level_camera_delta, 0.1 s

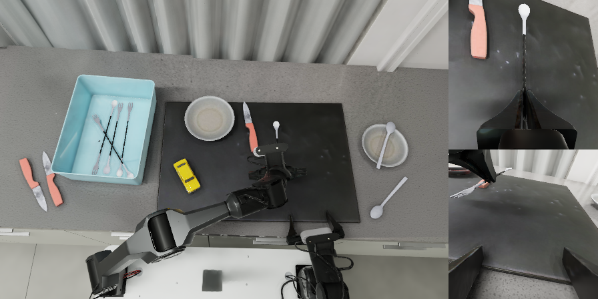R 276 898 157, -7 37 93, 99 -11 12, 100. L 188 854 293, 27 80 54, 95 -32 0, 4. Camera 921, 3 93 38, 100 -3 0

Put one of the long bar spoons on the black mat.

R500500500 L560516480504500488496
